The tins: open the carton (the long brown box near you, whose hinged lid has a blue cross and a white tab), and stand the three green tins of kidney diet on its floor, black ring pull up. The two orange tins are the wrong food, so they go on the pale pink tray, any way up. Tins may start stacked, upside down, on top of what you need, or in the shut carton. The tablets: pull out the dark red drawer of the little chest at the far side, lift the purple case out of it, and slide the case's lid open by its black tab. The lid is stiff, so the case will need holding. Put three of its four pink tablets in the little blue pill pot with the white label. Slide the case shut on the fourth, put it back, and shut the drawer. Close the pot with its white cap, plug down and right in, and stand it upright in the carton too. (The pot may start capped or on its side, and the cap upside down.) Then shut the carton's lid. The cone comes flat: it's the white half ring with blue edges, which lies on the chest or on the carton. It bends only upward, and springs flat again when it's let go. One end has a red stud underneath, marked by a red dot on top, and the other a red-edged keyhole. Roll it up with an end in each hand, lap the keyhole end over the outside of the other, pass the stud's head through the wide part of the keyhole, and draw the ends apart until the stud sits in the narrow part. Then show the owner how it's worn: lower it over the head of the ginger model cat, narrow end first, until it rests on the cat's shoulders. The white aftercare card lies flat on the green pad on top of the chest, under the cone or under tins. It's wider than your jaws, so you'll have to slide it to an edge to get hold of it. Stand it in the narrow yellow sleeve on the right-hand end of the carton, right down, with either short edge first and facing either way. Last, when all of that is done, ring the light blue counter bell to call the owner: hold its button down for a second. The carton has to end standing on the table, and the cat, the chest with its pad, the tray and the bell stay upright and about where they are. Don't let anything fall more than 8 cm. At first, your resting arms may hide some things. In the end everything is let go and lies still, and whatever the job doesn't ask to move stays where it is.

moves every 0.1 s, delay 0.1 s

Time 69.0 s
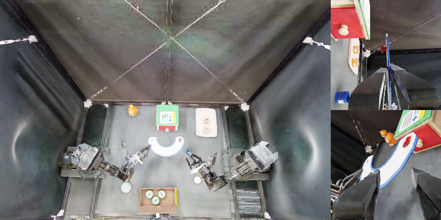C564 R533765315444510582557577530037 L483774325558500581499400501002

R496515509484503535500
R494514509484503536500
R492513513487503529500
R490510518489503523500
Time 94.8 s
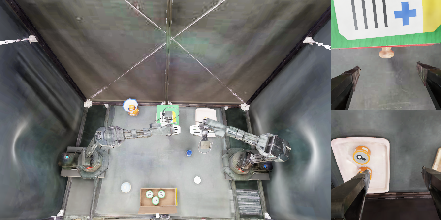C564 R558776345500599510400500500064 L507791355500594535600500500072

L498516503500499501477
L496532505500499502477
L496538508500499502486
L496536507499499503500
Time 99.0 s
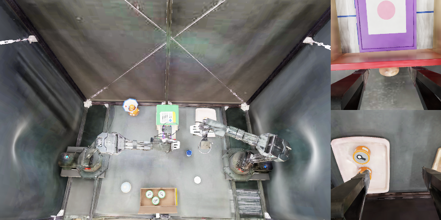C564 R558776345500599510400500500064 L507802335501594535600499500049

L497486494499496499500
L493471484498493497500
R482503502 L483469471493482490500
R464506504 L474474461488473485500
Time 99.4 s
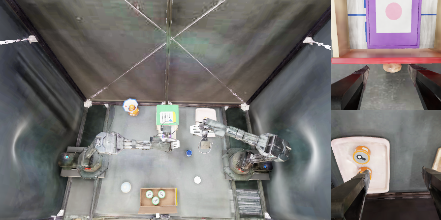C564 R558776345500599510400500500064 L505798333500594533600498508049

R443508503500499501500 L467483457485468484500
R432509502 L464488458484466485500
R427509501 L463490458483466488500
R426509501 L463491456482466489500
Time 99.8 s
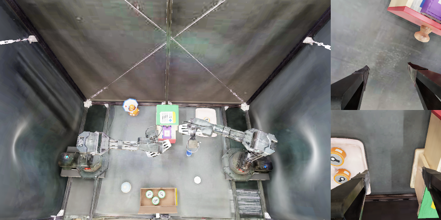C564 R539779347500600510400500500064 L495791320508598518586484549049

R428508501 L462492456480466491500
R431506501 L462492457480465492500
R445507500 L466495462481469495500
R458507499 L470496466483474497500
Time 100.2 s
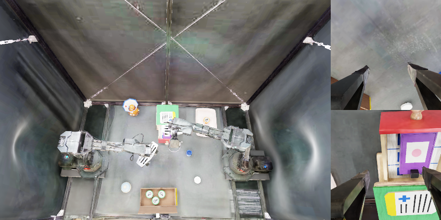C564 R516783348500600509400500500064 L484787307516599501554490583049

R478512498 L480500478490485499500
R492517497 L488503488495494501500
R497511497 L494505494
R500506495 L495505496
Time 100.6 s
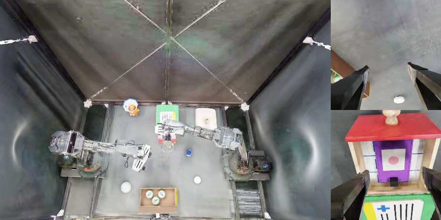C564 R508787348499600510400499500064 L479785301520598493539499592049

R501501495 L495505497
R501501496 L495505497
R500500495 L496504497
R501500496 L498502498
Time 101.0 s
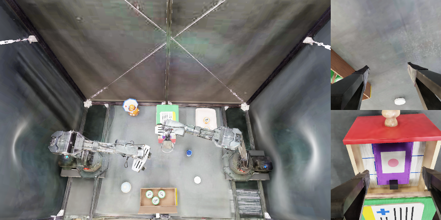C564 R508788348499600510400499500064 L478786300519598493538500592049

R500499496
R500499497
R500498499
hold
